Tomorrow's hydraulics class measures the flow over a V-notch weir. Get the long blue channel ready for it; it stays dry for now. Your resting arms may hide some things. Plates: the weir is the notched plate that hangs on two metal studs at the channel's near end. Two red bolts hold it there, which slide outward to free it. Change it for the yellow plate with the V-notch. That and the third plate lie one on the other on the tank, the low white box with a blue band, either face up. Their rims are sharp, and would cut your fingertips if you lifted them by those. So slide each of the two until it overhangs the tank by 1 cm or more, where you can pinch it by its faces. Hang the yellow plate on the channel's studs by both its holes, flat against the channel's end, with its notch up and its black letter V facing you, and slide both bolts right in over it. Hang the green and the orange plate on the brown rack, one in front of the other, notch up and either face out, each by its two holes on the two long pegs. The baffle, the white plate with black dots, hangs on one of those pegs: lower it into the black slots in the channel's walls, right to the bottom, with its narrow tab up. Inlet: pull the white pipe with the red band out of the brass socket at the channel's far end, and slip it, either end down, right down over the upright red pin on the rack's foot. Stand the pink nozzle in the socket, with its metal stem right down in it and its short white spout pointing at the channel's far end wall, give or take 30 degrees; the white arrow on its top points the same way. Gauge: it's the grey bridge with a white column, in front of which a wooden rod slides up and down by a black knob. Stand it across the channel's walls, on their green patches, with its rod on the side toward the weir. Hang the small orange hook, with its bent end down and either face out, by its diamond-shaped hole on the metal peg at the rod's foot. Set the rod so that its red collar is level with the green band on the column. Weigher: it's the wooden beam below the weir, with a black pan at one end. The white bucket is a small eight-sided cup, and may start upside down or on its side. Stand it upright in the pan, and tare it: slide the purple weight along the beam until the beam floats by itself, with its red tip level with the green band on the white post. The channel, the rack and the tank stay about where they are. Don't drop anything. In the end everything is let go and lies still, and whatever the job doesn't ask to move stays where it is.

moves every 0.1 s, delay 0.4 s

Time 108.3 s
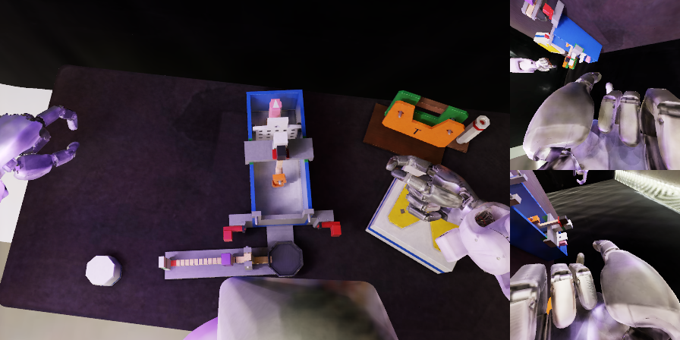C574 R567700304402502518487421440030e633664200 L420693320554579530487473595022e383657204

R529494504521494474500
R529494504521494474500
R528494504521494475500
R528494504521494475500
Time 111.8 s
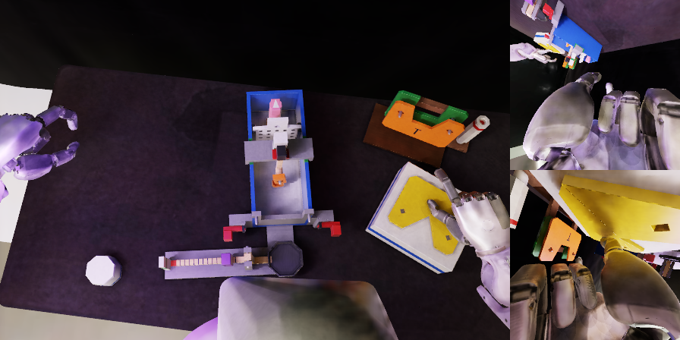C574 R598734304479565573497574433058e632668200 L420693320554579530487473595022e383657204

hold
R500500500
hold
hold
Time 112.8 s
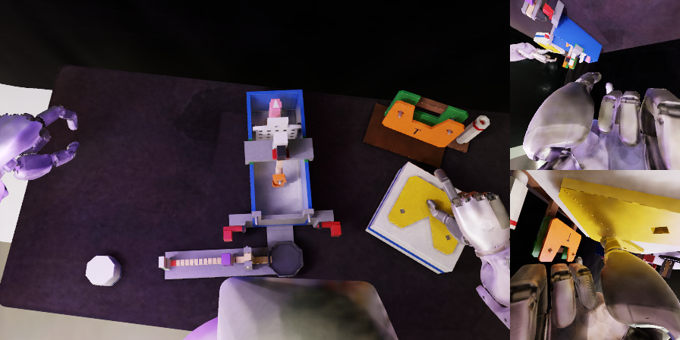C574 R598734304479565573497574433058e632668200 L420693320554579530487473595022e383657204

R512502492
R513502492
R513502491
R512502491
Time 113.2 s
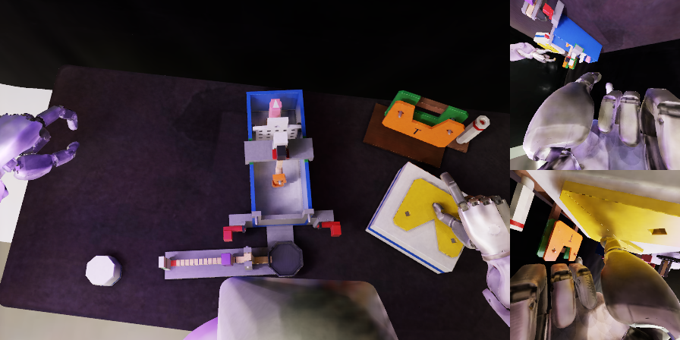C574 R602734301479565573497575433058e633667198 L420693320554579530487473595022e383657204

R512502492
R512502492
R507502494
R503502497
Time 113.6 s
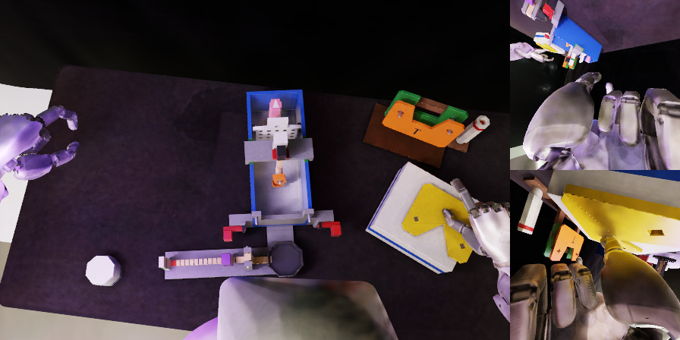C574 R606734298479565573497575433058e633666196 L420693320554579530487473595022e383657204

R501502499
R501502499
R500502499
R500502499
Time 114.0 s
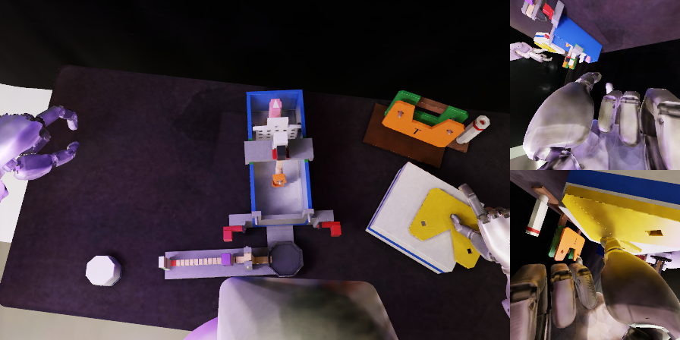C574 R609734296479565573497574433058e633665194 L420693320554579530487473595022e383657204

R501502499
R500502499
R500502499
R500502499
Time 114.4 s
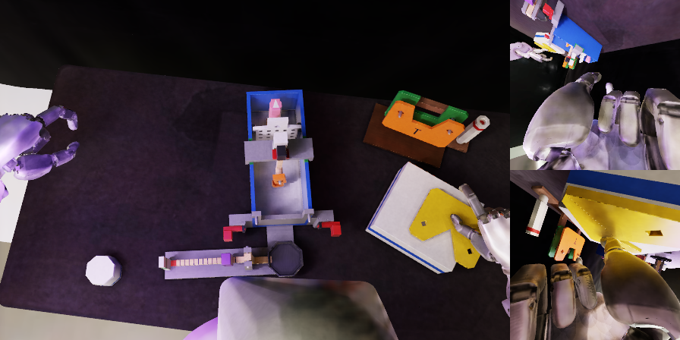C574 R609734296479565573496574433058e633665194 L420693320554579530487473595022e383657204

R500502499
R500502499
R500496499499500500463
R500490499499500500463
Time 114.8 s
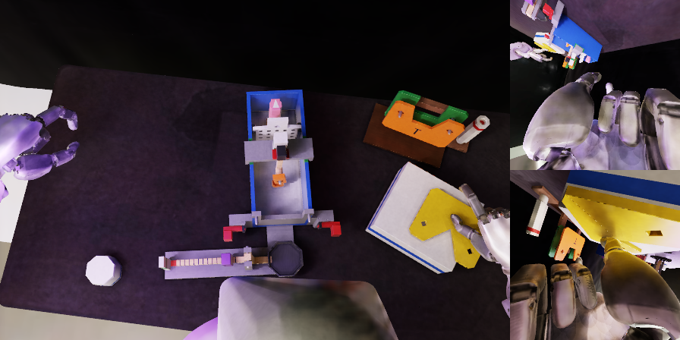C574 R609734296479565573496574433058e633665194 L420693320554579530487473595022e383657204

R504483495496504506486
R507480489492507512500
R511488483488511518500
R514498479485514523500
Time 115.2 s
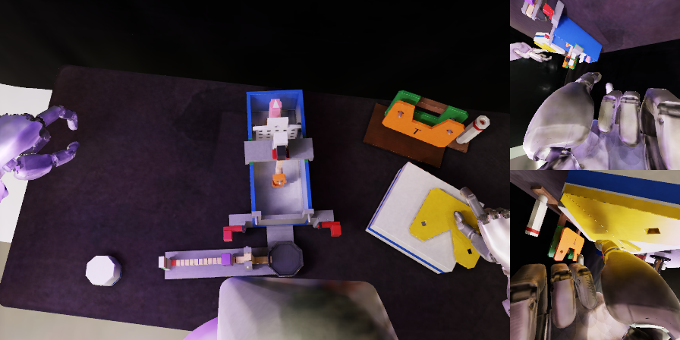C574 R609732296479566573496574432019e633663192 L420693320554579530487473595022e383657204

R513503477484513525500
R512503478485513525500
R511503479487513526500
R511504479488513527500
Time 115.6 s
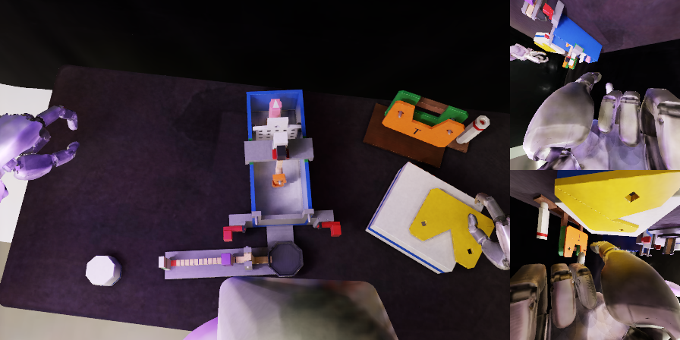C574 R613728289471570565467557425020e633656186 L420693320554579530487473595022e383657204

R509504480488513528500
R508504481488513528500
R506505483489513527500
R505506485489513527500e498500488
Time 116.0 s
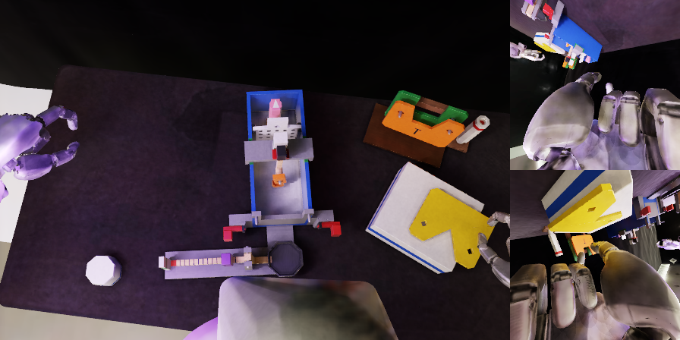C574 R618729280455566559435522427020e632650181 L420693320554579530487473595022e383657204

R503507487489513528500e498502489
R503507489490513528500
R502508489490513527500
R502508489489514527500
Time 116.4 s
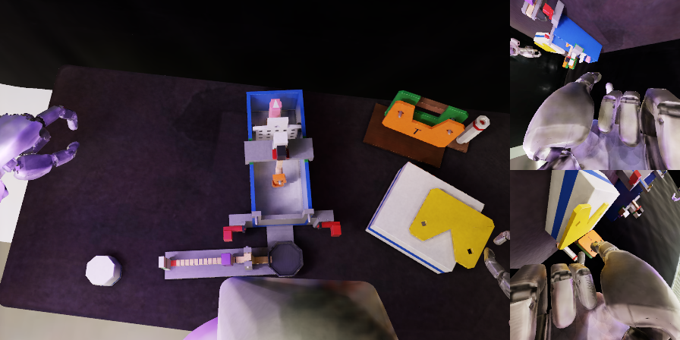C574 R620732272440553560422479441020e631648178 L420693320554579530487473595022e383657204

R502509489489514528500
R502509489489513528500
R501509489489513528500
R501508489490514528500
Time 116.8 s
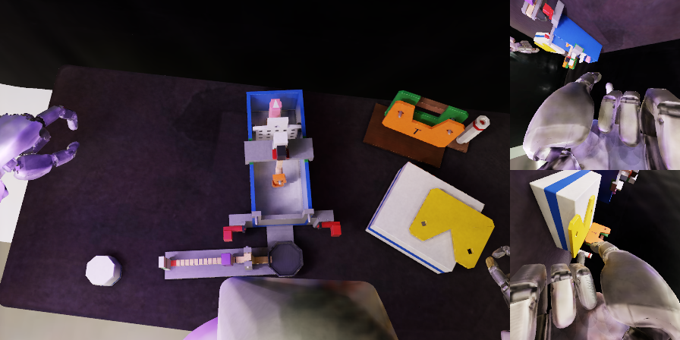C574 R621735267435535567429440463020e631648175 L420693320554579530487473595022e383657204

R497510491491514528500
R494511493492514528500
R490512496493514528500
R488513498493515528500
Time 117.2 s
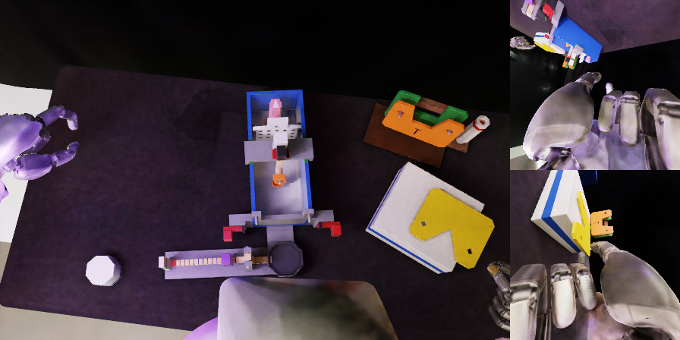C574 R621739262438517577457411485020e630648174 L420693320554579530487473595022e383657204

R492507499496508516500
R497502499499501504500
hold
hold
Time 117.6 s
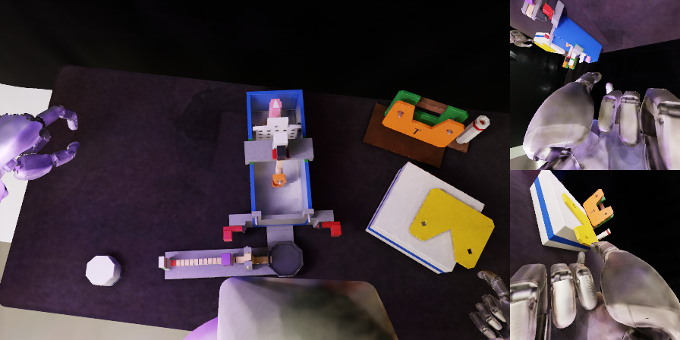C574 R618744261453500588498400499020e631650175 L420693320554579530487473595022e383657204

hold
R497500506
R494500511
R493500512
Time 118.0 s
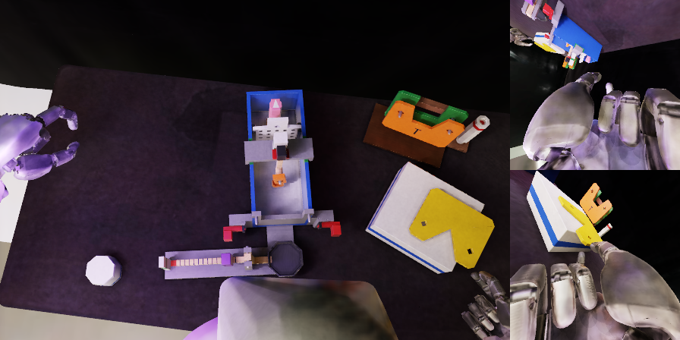C574 R617744260454499589501400500020e631651176 L420693320554579530487473595022e383657204

R494500511
R495500510
R495500509
R497500505
hold
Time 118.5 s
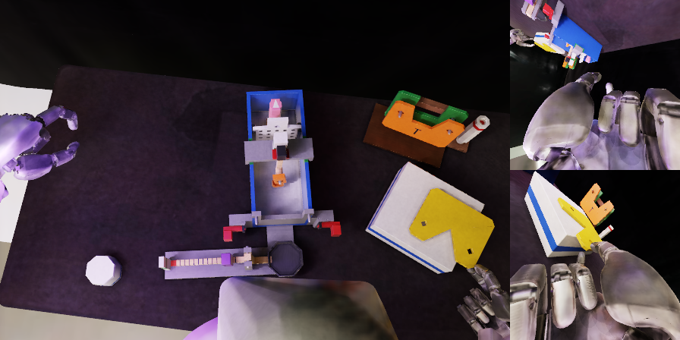C574 R615744265454499589501400500020e632652178 L420693320554579530487473595022e383657204

hold
hold
R500500501500500500479
R500500501500500500479
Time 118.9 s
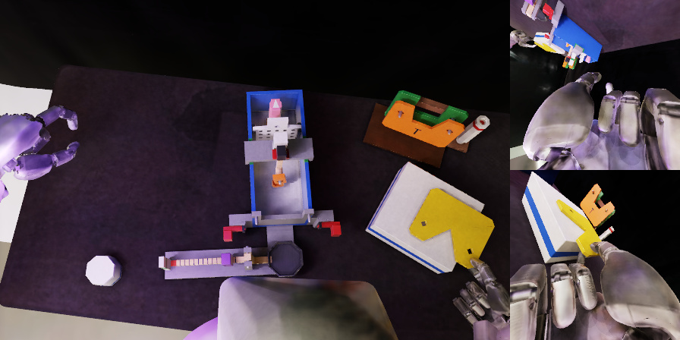C574 R613744267454499589501400500020e632653179 L420693320554579530487473595022e383657204

hold
hold
hold
hold
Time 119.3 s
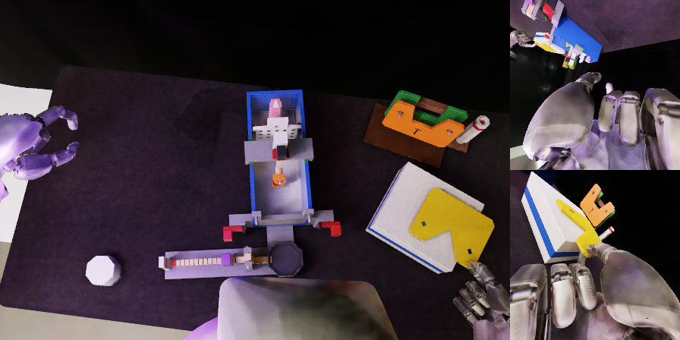C574 R613744268454499589501400500005e632653178 L420693320554579530487473595022e383657204

R504491497
R509481494
R492470503501497503497
R472463513501493508497
R462462518500492510497
R458463520500492510497
R455464521500491511497
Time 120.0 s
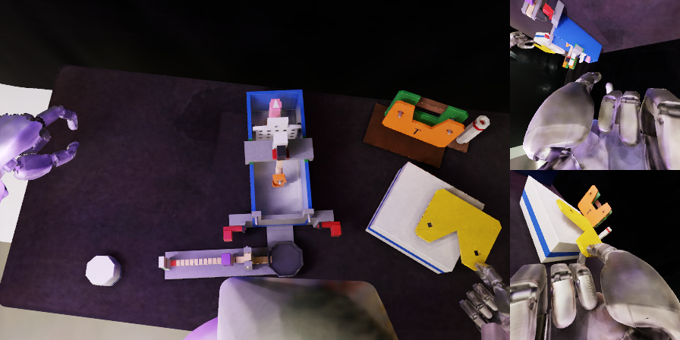C574 R613737267453499588503400500005e631650174 L420693320554579530487473595022e383657204

R455464522500491511497
R455464522500491511497 L526490497509509505500
R455464521501491511497 L552480495519517510500
R453468523502491511497 L561476494523520511500
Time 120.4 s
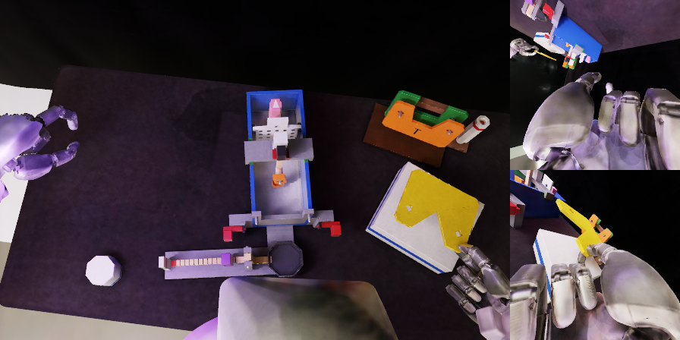C574 R596721276443490581519402501005e630649173 L420693320554579530487473595022e383657204

R451472525503491511497 L561476494522520511500
R449478527504491512497 L561476494522520512500
R448482528505491512497 L561477494523520512500
R447483529506491513497 L561477495522520511500
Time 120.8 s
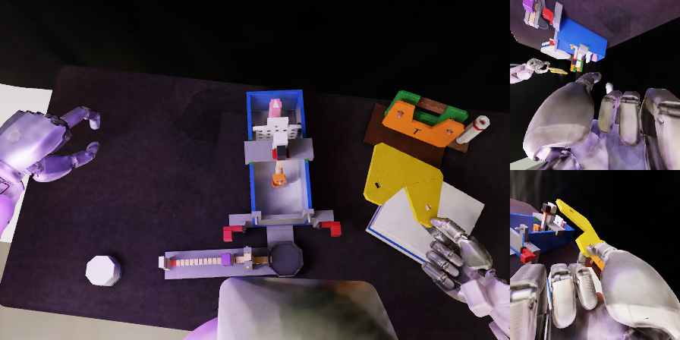C574 R577707287435479573534406504005e632654180 L438686317552577537509451587022e383656206

R447483529506491513497 L561477494522520511500
R446484529506491513497 L561477494523520512500
R446484529506491513497 L561477494522519512500
R446484528506491513497 L561477494522520512500e517474539
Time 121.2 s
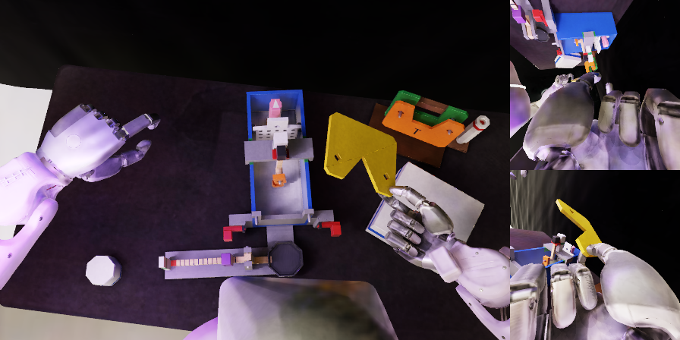C574 R556699300432462562550413502005e632664198 L464676314553570547541430559022e384647215

R446483528506490513497 L562477493522520512500e522477540
R468490515504494508497 L536489496512511506500
R491497502 L510498499503503501500
L500500500
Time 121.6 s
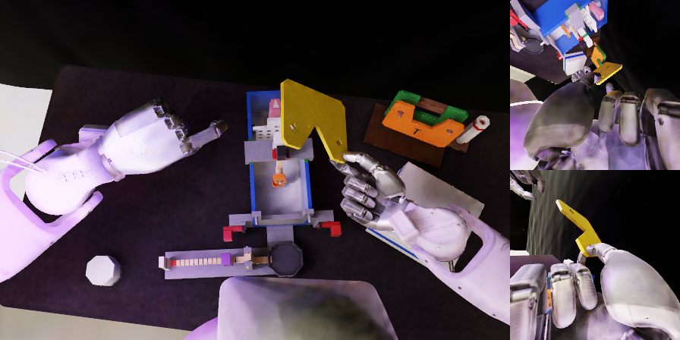C574 R534692313433444549565424502005e627673219 L490665310557561554564425517022e390634229

hold
hold
hold
hold
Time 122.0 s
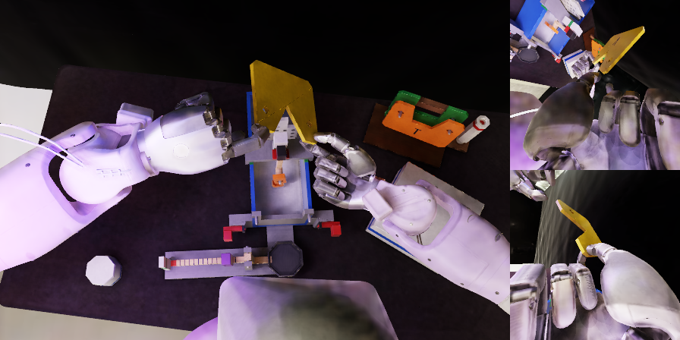C574 R526690317435438544570428503005e621677229 L499662308560558555569427502022e394629237

L505506505
L509511510499499500500
L510511510
L509509508
L508508507
L507507507
L504504504
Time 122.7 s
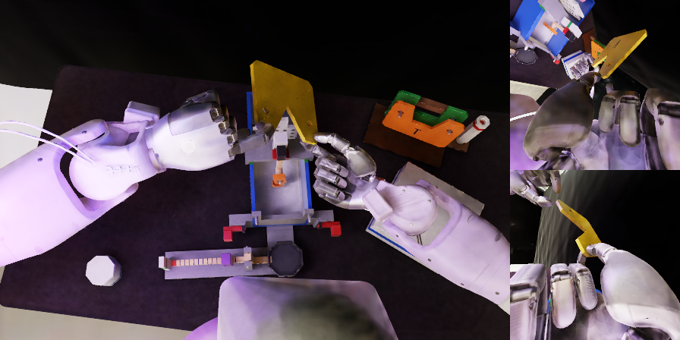C574 R526690317435438544570428503005e621677229 L502666311559559555569427504022e397629241

hold
hold
hold
L500500500500500500476
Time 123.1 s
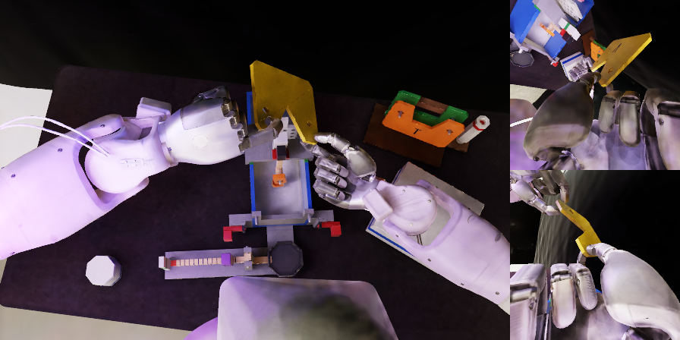C574 R526690317435438544570428503005e621677229 L504668314559559555569427504022e399628244

L500500500500500500476
hold
hold
hold
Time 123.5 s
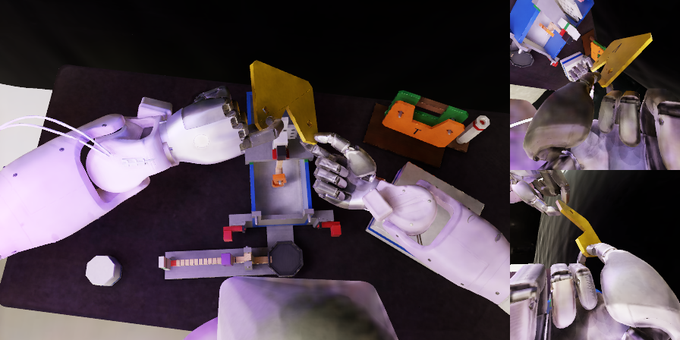C574 R526690317435438544570428503005e621677229 L504668314559559555569427503006e400628245

hold
R500500501500500500519
R500500500500500500519
R500500500500500500513
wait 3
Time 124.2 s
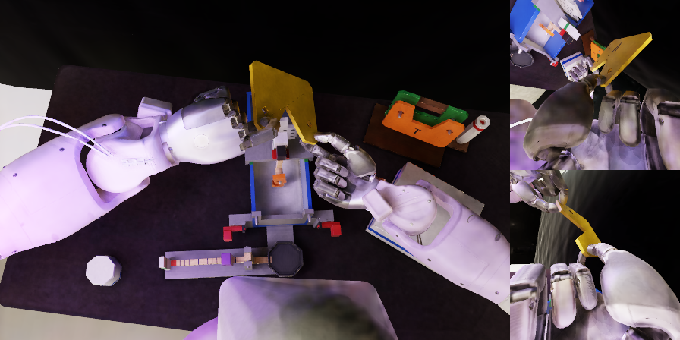C574 R526690317435438544570428503018e621677229 L504668314559559555569427504005e400628245

R506506496
R513511492
R516514490
R516514490
R523510493509498489500 L500507493487497494497
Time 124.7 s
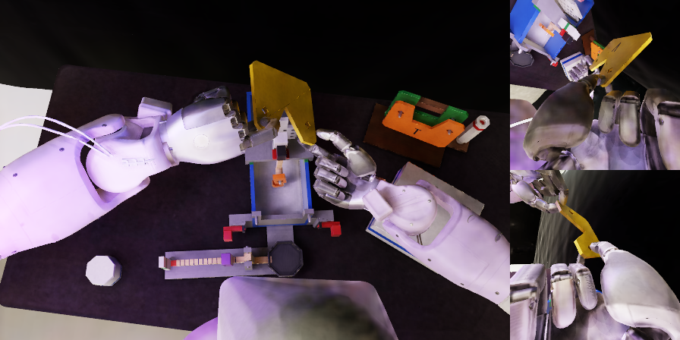C574 R527690317435438544570429503020e622677228 L504668314559559555569427504005e400628245

R531506495519496480500 L499514486474493487497
R534501498523496477500 L498517485469492486497
R533500499524496475500 L498517485469492486497
R533499500524496475500 L498517484469492486497
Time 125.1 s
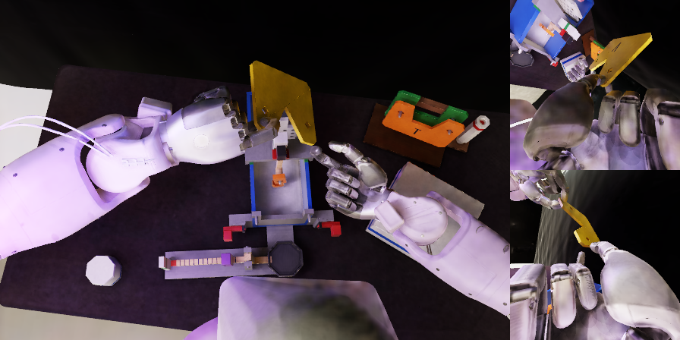C574 R535696312430440539565424500020e625676223 L504669313560561551566426511005e399629244

R533499500524496475500 L498517484469492486497
R532498499524496475500 L499517485470492486497
R532497500524496475500 L499517485469492486497
R532498500524496476500 L498517484469492486497
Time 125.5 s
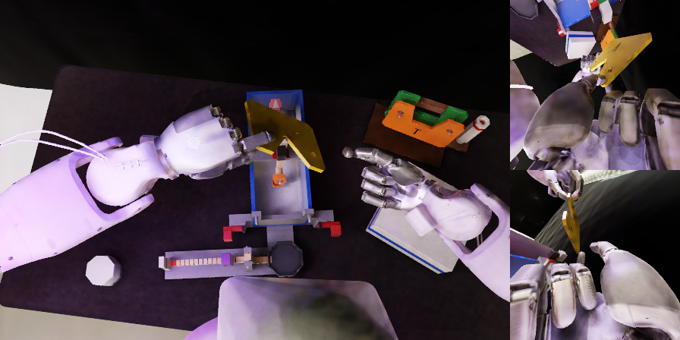C574 R549696311409462517533409474020e629670217 L503676306568567528547430553005e396633243

R533498500525496476500 L498517484469492486497
R533498499525496475500 L498518483469492486497
R532498499524496475500 L498519481469493486497
R532497499524495476500 L494528470470496489497
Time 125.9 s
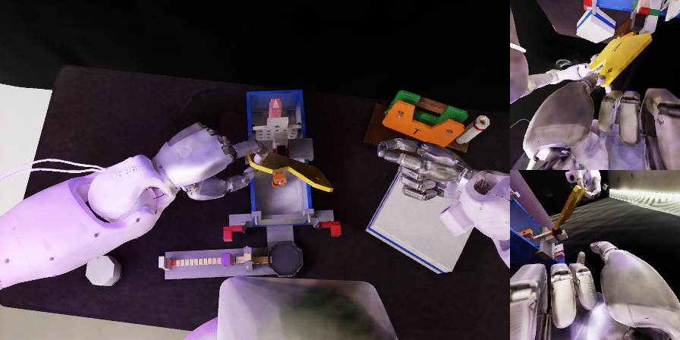C574 R562696310400497503501417444020e631665211 L503684300579561506527456586005e394638240

R532497499524495475500 L490536460471499491497
R532498500524496475500 L493541467484496497497
R532498500525496476500 L498545477496492502497
R532498499525496476500 L504543489504489505497
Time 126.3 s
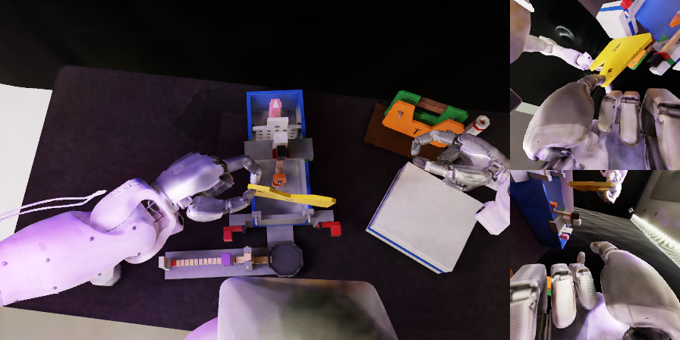C574 R576695309406535501479447418020e633663205 L501693291588545489514497599005e392643238

R532498499524496475500 L508541497510487508497
R532498499524496475500 L507533500508491506497e513522523
R532498499525496476500 L504526500504496503497e507523510
R518498499514497486500 L500521502
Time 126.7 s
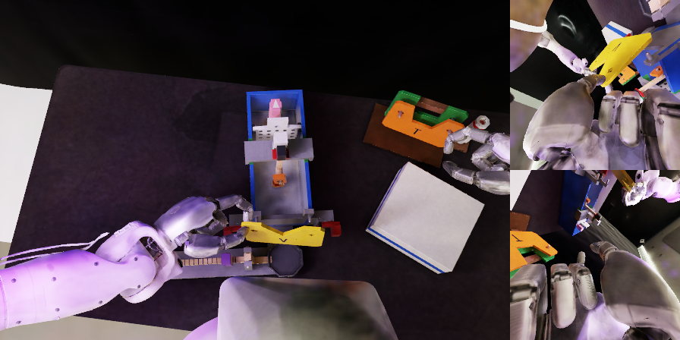C574 R590695308426566514472489405020e633661198 L499711281589545494503508600005e392649239

R504500499503499497500 L501517503
L501509502
Le498505496
Le497504494
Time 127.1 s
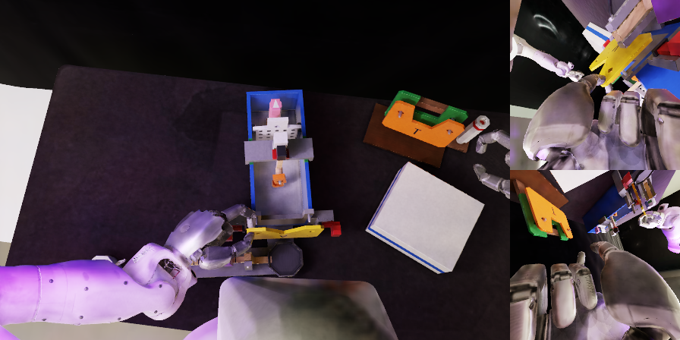C574 R601694307449580532480525405020e634659192 L500723282586550506493499600005e396656246

hold
hold
hold
L499500501
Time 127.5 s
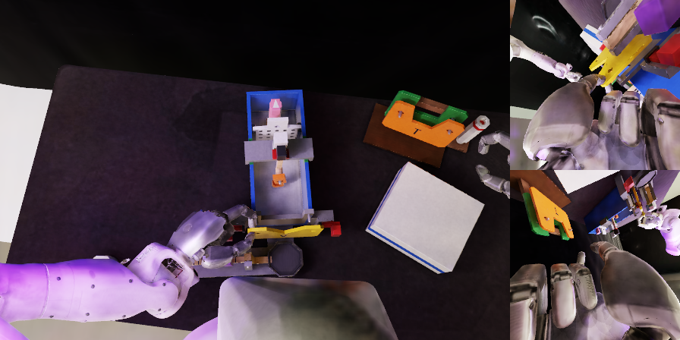C574 R601694307449580532480525405020e634659191 L501726282586550506493499600005e397658247

L499500502
L500500502499500501497
L500500502e495505491
L499499502e494508489
L498501501
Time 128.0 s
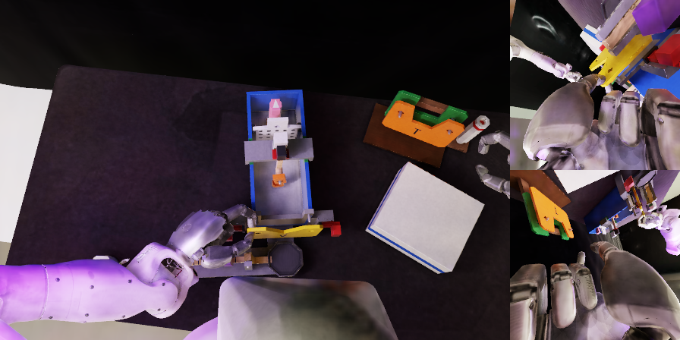C574 R601694307449580532480525405020e634659191 L500726283586550506493499600005e397659246

L500500502
L500500503
L500500503
L500500502e497506493
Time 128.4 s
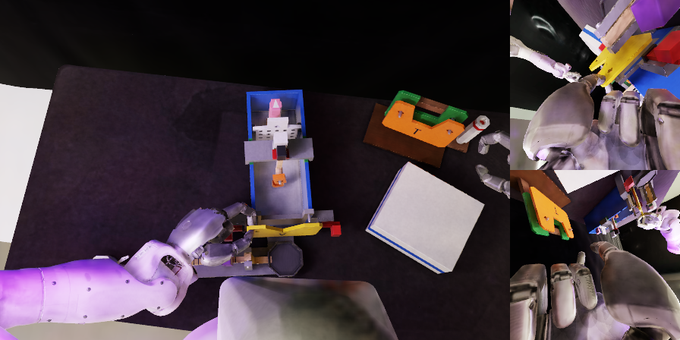C574 R601694307449580532480525405020e634659191 L500726283586551506493500600005e395660244

L500500502e497507492
L499501503
L500500503
L500500502
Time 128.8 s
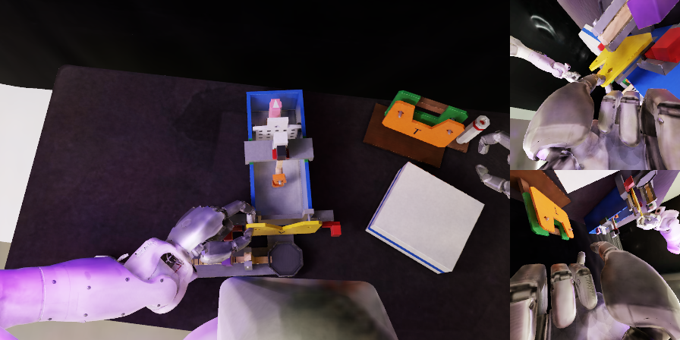C574 R601694307449580532480525405020e634659191 L501725284586551506494499600005e395661243

L500500502
L500500503
L500499503500499500497e498506495
L500499503e498507494
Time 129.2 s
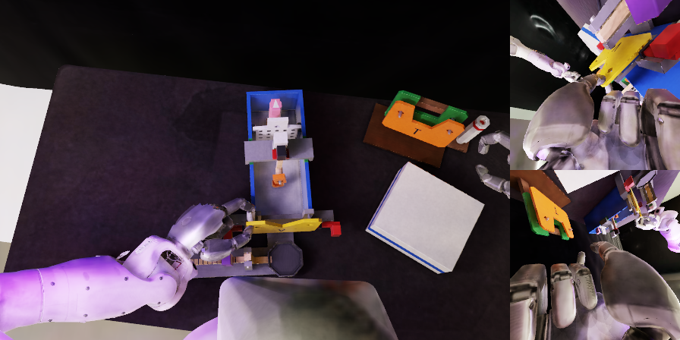C574 R601694307449580532480525405020e634659191 L500726286586551506493500600005e395662242

L500501502500498500497
L500501503
L500500502500498500497
L500500502
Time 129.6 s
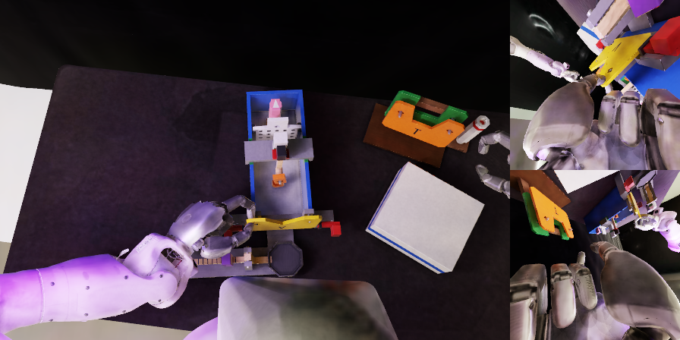C574 R601694307449580532480525405020e634659191 L500726287586551507493500600005e394663241

L500500503
L500500503500499500497e499506495
L500500503e499507495
L499500503500498500497
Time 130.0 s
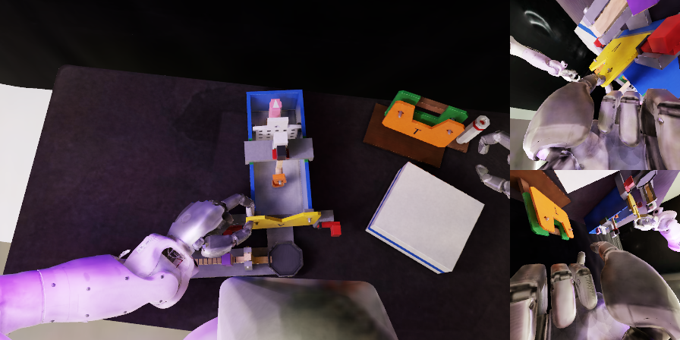C574 R601694307449580532480525405020e634659191 L500726288585551509490500599005e394664241

L500500500500500500497
L500500500
hold
hold
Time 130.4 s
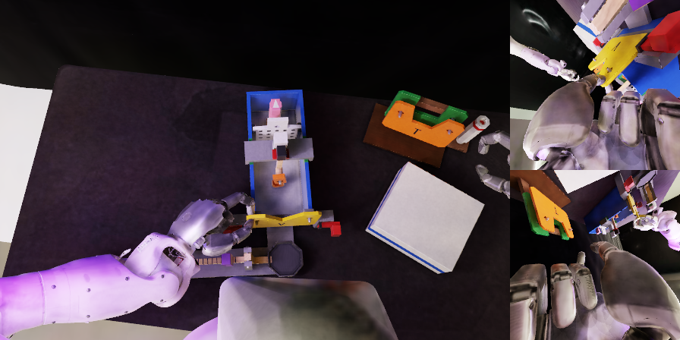C574 R601694307449580532480525405020e634659191 L500726289585551510489500599005e394666240

hold
L500500500500499500519
L500500500500499500519
L500500500500500500513
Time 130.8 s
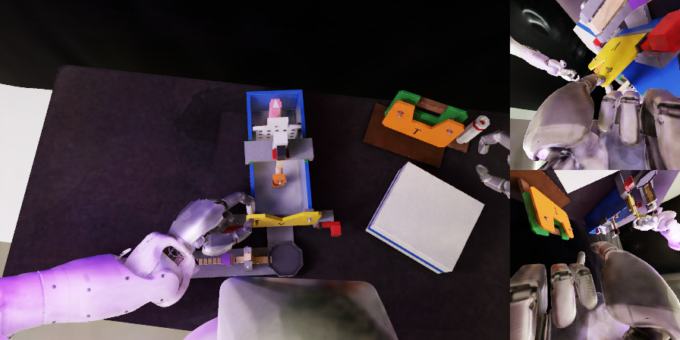C574 R601694307449580532480525405020e634659191 L500726289585551509489500599005e394666240

hold
hold
hold
R481519495504491493508 L492495499
R463539490508481487508 L484491498
